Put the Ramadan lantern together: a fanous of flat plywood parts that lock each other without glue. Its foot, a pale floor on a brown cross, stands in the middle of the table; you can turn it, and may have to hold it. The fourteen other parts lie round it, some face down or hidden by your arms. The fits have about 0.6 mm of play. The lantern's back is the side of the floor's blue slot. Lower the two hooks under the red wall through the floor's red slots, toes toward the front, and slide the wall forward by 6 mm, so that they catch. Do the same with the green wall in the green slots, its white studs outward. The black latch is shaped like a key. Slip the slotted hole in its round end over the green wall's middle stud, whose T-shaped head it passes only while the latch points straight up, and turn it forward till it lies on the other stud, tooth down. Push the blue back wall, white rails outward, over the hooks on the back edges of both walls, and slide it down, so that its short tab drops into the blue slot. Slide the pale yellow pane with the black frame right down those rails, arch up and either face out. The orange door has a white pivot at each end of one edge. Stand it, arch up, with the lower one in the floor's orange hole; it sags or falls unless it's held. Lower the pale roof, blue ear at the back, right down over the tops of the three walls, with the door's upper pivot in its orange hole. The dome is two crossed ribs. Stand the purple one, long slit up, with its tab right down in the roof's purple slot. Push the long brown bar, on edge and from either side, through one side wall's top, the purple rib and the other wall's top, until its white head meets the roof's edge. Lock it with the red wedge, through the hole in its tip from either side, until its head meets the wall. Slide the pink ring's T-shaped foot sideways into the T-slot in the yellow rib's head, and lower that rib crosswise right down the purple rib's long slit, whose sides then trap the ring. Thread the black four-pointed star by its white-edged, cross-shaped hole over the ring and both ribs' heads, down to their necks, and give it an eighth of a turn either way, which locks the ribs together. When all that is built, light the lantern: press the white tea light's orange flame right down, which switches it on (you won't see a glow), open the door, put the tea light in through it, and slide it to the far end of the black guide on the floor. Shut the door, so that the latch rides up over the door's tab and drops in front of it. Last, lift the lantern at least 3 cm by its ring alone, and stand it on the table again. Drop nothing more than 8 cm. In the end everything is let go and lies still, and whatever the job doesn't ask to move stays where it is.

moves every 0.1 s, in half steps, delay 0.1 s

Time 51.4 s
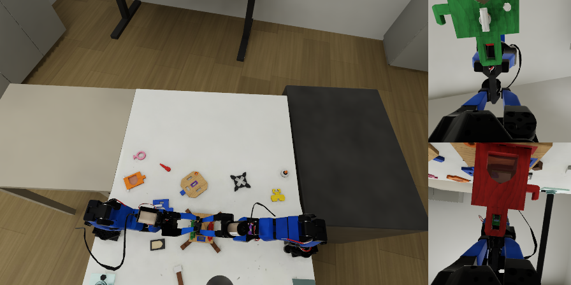C562 R495676271403523509507489599022 L495667274597478493495508400019

L494512496
L496510496
L498506496
L498506496
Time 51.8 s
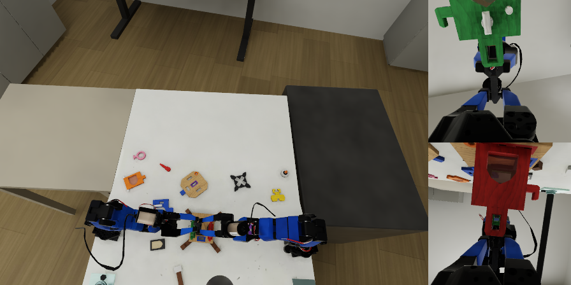C562 R495676271403523509507489599022 L494668274597476493494508400019

L498506496
L498506496
L498504498
hold
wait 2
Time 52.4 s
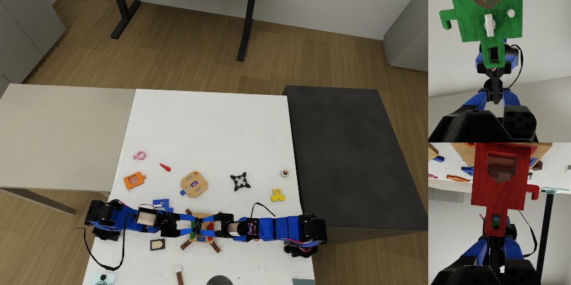C562 R495676271403523509507489599022 L494668273597477492494508401019

hold
L502500506490500497500
L505498514482500493500
L503498512486498497493
L503494512496496496493
L503496512
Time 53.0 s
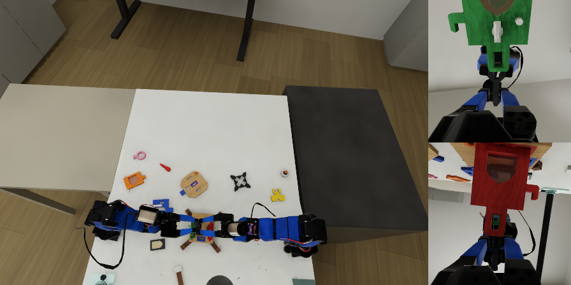C562 R495676271403523509507489599022 L494669274597476492493502400014

L503496512
L503494510498496498487
L502494508498496498487
L502494506498498498494
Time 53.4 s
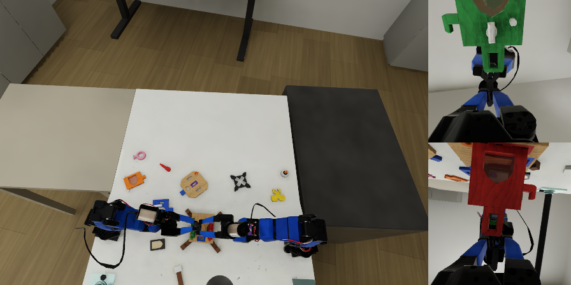C562 R495676270403523508506489599022 L494670275597476494494502400007

L502494504498498498494
L502496504498498498494
L502496504
L502496504
L502498502
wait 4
R500498502500500500514
R500498504500502500509
R500498504500502500507
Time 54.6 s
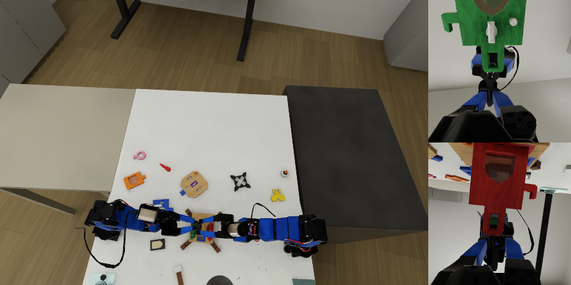C562 R495676271403523509507489599026 L495669275597475494494500400007

L496506500
R504502502 L498506500
R508504502500500498500 L498504500
R518500501 L498504500
R528498499
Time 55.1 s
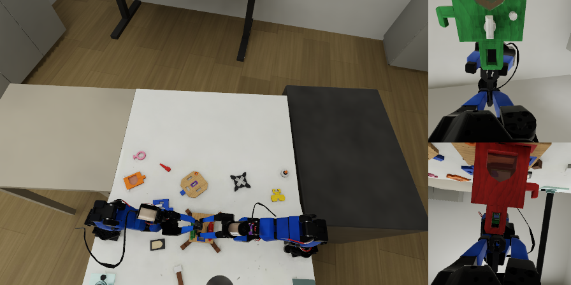C562 R496675271403522509507489599030 L495668275596474494494500400007

R532498498
R532500500500502496500
R520504499
R510504499
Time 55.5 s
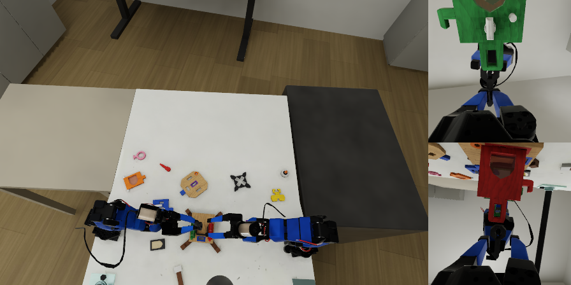C562 R502674271403521510507489599030 L495669275596474494494500400007

R506504500
R504504502
R502506502
R502506500
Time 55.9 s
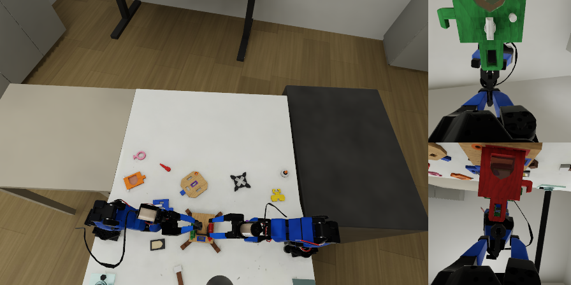C562 R502674271403522510507489599030 L495668275596474494494500400007

R502504500
R502506500
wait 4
R504500500500500498500 L496502500500500502494
R506500500 L492504500500500504494
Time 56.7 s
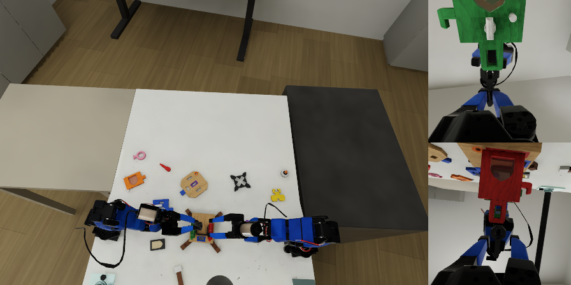C562 R503674271403523510507489599030 L494669275597475494494500400007

R524496499499500488500 L484500501500500508494
R540498496497500478500 L476496501501500510494
R552492493497500472500 L480496501500500506494
R562490493496500468500 L488500501502500504494
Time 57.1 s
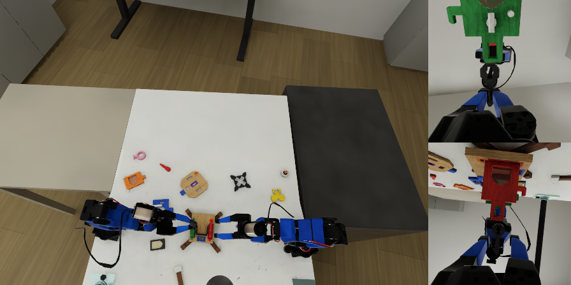C562 R509674270407536509506490599030 L491669275598480494494500400007

R564486493496500470500 L496500500
R566488493496500468500
R556490495499500474500
R546490496499500480500
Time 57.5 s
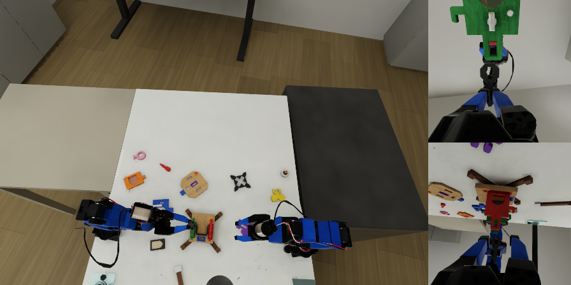C562 R523674269420560508503491600030 L490669275598482494494500400007

R526492497499500488500
R510492499
R504496500
hold
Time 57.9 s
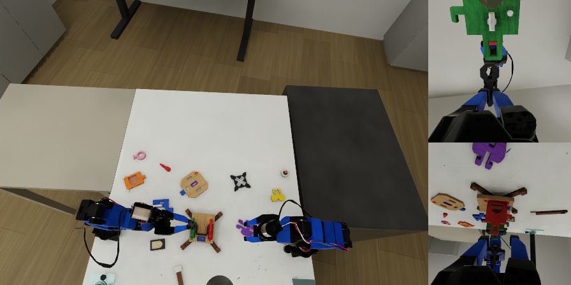C562 R529673268425566507503492600030 L490669275598482494494500400007

hold
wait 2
R500500500500500498500 L498500500
L496500500500500504494
R498502500 L492498502503500512494
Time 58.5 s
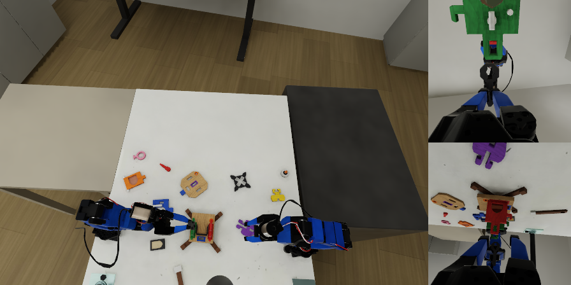C562 R529673268425566507503492600030 L490668275598482494494500400007

R498502500500500496500 L486496503503498518494
L478508505503498526494
L474520505504498530494
L476548505504498530494
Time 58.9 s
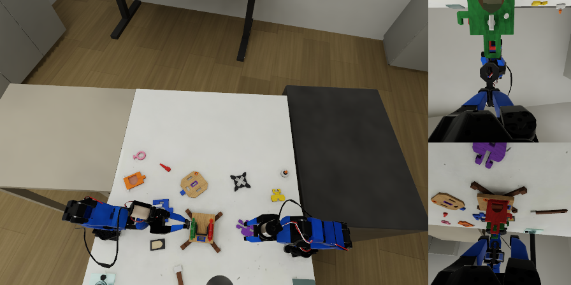C562 R528672268425566507503492600030 L486671276600503495495501400007

L480570505504498532494
L498556502503500522494
L514530499503500510494
L514512499
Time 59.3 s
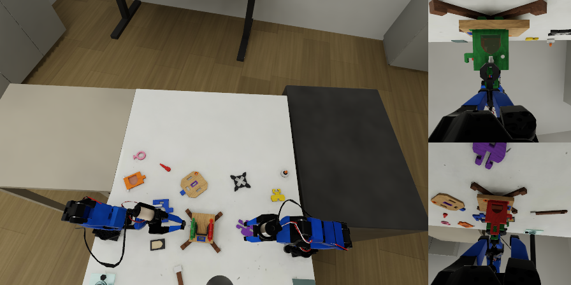C562 R528673268426567507503492600030 L484681277598519496496501400007

L510500497
L506498498
L502496498
L502494498
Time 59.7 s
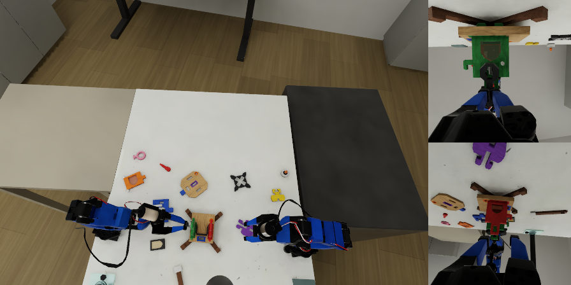C562 R528673268426567507503492600030 L486683277598520496496502400007

L504496498
L502496500
hold
hold
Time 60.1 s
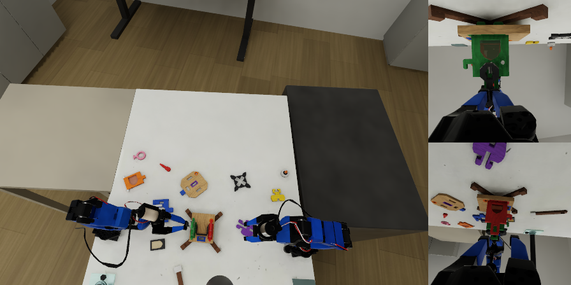C562 R528673268426567507503492600030 L486682277598520496496502400007

hold
L502502500
L504504502502500504494
L506502502
L506500502504500504494
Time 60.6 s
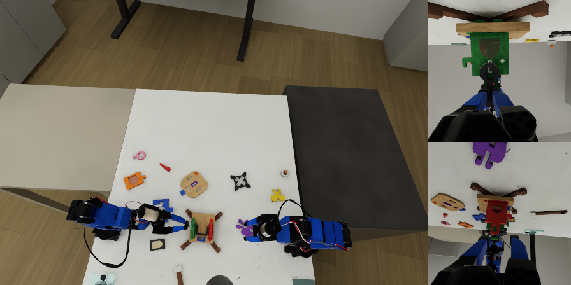C562 R528673268426567507503492600030 L487682277598519496496503400007

L508500500502500502494
L510498499
L508502500
L504508500
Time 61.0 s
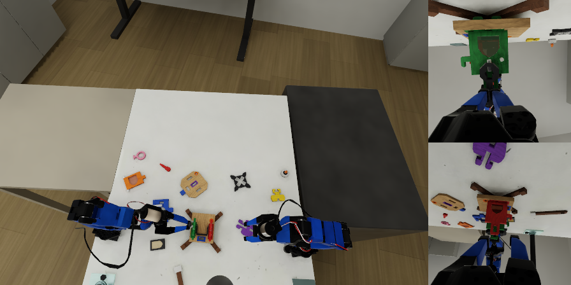C562 R528673268426567507503492600030 L488681277598520496495504400007

L500512500
L498512500
L498512500
L496512500
